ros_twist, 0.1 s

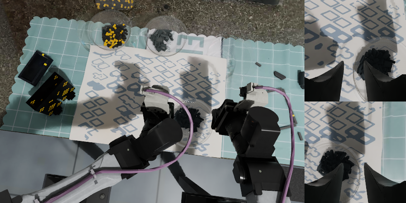R 298 -189 135, 75 14 -64, 1 -98 -20, 34. L 289 -25 115, 82 -18 -54, -6 -97 24, 33. Camera 157 -1 771, 23 3 -97, 12 -99 0

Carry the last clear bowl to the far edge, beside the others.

right_twist: {linear: {x: -0.028, y: -0.012, z: -0.030}, angular: {x: -0.01, y: 0.06, z: -0.01}}
right_gripper: {position: 0.034}
left_twist: {linear: {x: -0.017, y: 0.001, z: -0.022}, angular: {x: 0.03, y: 0.03, z: 0.01}}
left_gripper: {position: 0.034}
